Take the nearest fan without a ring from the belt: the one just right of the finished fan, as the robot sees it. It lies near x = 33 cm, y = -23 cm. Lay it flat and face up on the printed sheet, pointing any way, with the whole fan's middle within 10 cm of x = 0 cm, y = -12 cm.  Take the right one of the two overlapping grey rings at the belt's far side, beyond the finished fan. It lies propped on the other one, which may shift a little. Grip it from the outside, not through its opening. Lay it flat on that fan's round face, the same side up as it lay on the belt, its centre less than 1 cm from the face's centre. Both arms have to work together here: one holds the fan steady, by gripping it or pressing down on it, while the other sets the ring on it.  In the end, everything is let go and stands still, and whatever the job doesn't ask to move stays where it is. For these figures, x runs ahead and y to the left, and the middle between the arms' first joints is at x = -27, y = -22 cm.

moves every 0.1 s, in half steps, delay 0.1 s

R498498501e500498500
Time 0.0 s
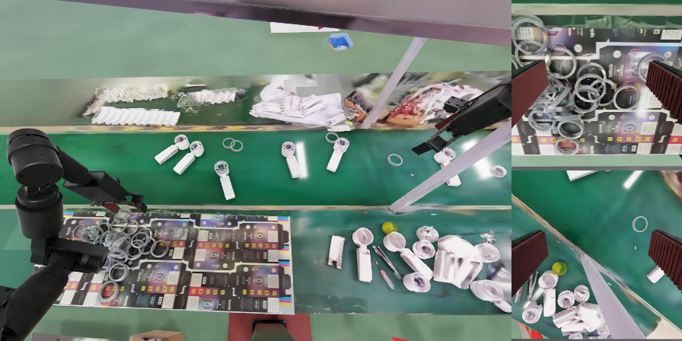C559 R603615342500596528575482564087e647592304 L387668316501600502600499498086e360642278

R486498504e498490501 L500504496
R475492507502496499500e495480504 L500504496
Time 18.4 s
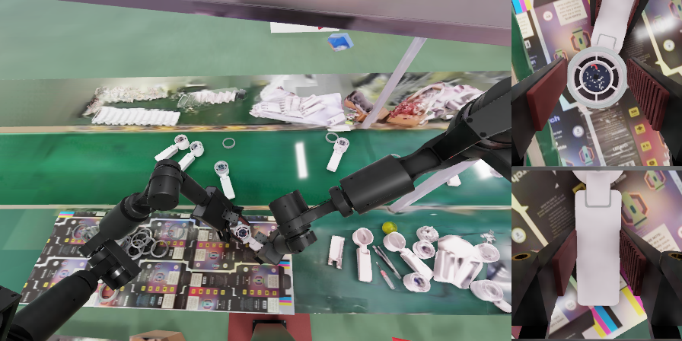C559 R493696291478596516558500581036e573561303 L479686301542590485465501406055e384648280

L500506500500500500490
L500506500
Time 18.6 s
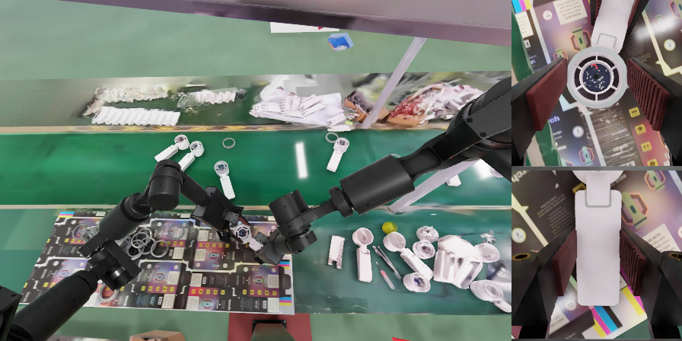C559 R493696291478596516558500581036e573561303 L479687301542590485465501406055e384648280

L500500500500500500504
hold
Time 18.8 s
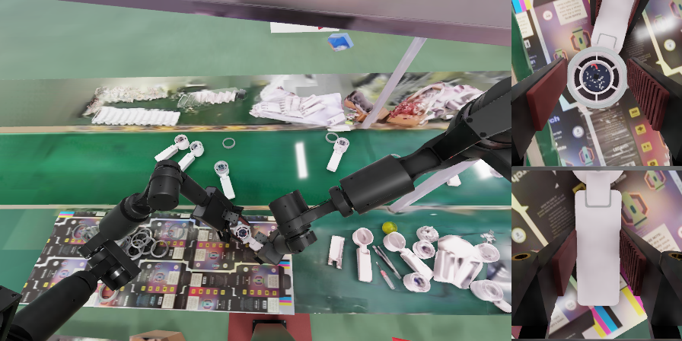C559 R493696291478596516558500581036e573561303 L479687301542590485465501406055e384648280

L500502500500500500490
hold
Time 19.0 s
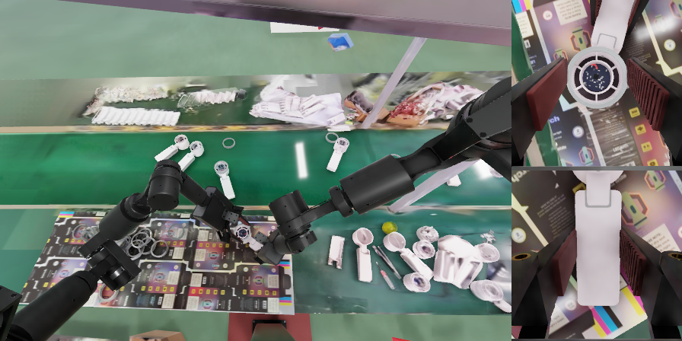C559 R493696291478596516558500581036e573561303 L479687301542590485465501406055e384648280

L498502501500500500524
L498502501500500500524
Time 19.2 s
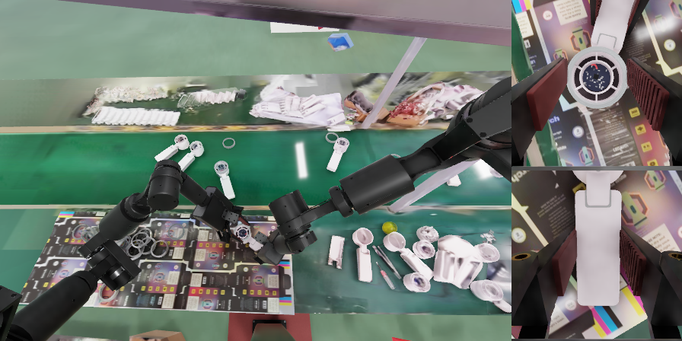C559 R493696291478596516558500581036e573561303 L479687301542590485465501406058e384648280

L500502500500500500519
L500500500500500500506
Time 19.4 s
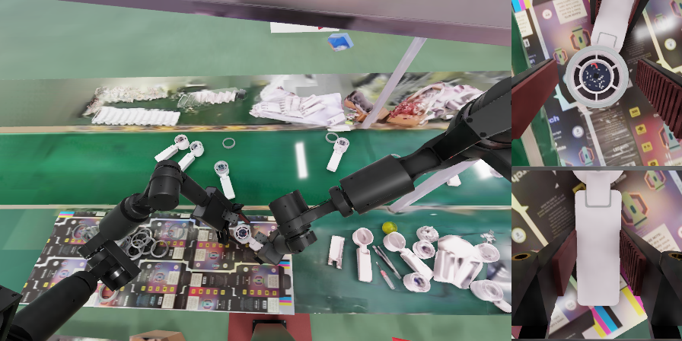C559 R493696291478596516558500581036e573561303 L479687301542590485465501406076e384648280

hold
hold
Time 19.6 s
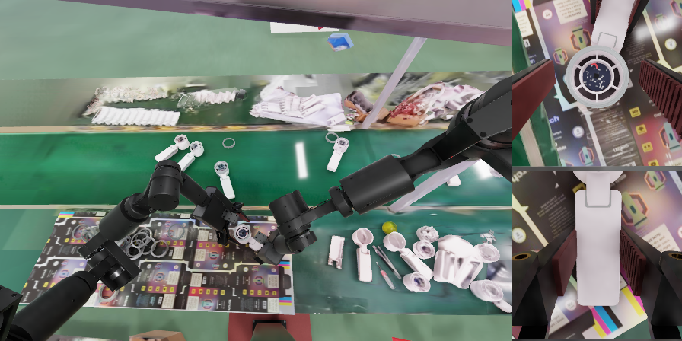C559 R493696291478596516558500581036e573561303 L479687301542590485465501406076e384648280

hold
R500500500500500500522 L500488500
R499500498500500500522 L500476500
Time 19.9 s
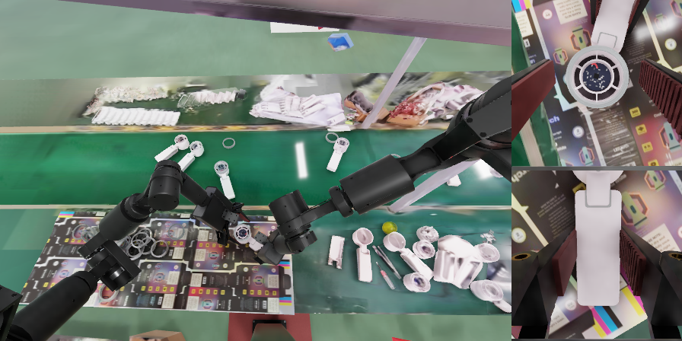C559 R493696291478596516558500581038e573561303 L479687301542590485465501406076e384648280

R499500498500500500518 L500472500
R500500500500500500505 L501470502
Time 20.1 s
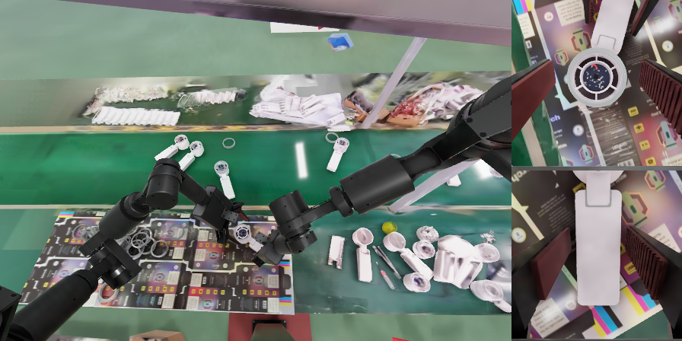C559 R493696291478596516558500581055e573561303 L479684301542590485465500406076e385647281

L501480502
R500460500 L503452501
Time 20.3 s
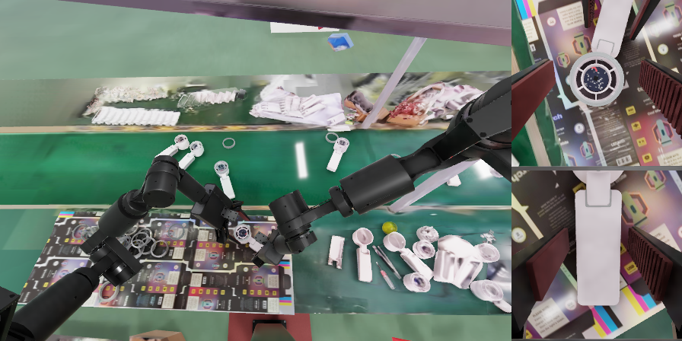C559 R493696291478596516558500581055e573560303 L479681301542590485465501406076e386646283

R500420500 L500418500
R497402503 L501408502
